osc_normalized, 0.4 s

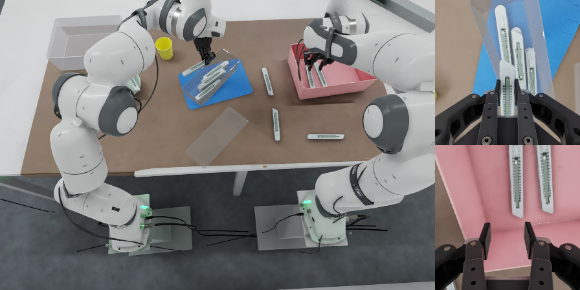R 527 -395 128, -2 -3 -100, -4 -100 3, 41. L 585 59 132, -1 -3 -100, -85 -53 3, 22. Camera -156 20 1026, 37 0 -93, -4 -100 -2

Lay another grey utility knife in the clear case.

[-0.019, -0.274, -0.115, -0.003, 0.002, 0.161, 0.06, 0.109, -0.309, -0.031, 0.006, -0.003, 0.118, 1.00]
